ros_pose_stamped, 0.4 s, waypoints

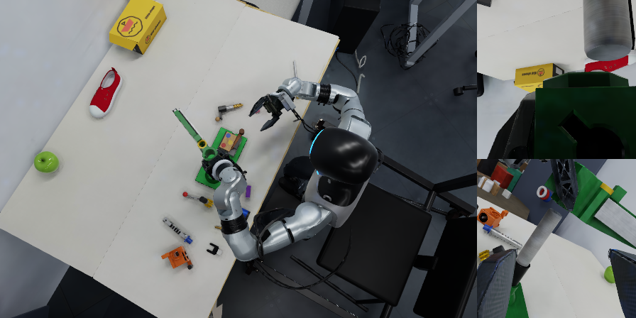R 268 -63 221, 23 97 12, 80 -26 54, 55. L 338 106 234, 64 -31 -70, 41 91 -3, 42. Camera 156 274 1159, 11 -21 -97, -88 -47 0
right_pose: {position: {x: 0.2682, y: -0.0635, z: 0.2212}, orientation: {x: -0.381, y: -0.541, z: -0.696, w: 0.280}}
right_gripper: {position: 0.0551}
left_pose: {position: {x: 0.3382, y: 0.1057, z: 0.2339}, orientation: {x: 0.187, y: 0.904, z: -0.092, w: 0.374}}
left_gripper: {position: 0.0419}

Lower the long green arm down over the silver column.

right_pose: {position: {x: 0.2681, y: -0.0633, z: 0.2213}, orientation: {x: -0.381, y: -0.541, z: -0.695, w: 0.280}}
right_gripper: {position: 0.0565}
left_pose: {position: {x: 0.3417, y: 0.1145, z: 0.2294}, orientation: {x: 0.190, y: 0.899, z: -0.087, w: 0.385}}
left_gripper: {position: 0.0006}
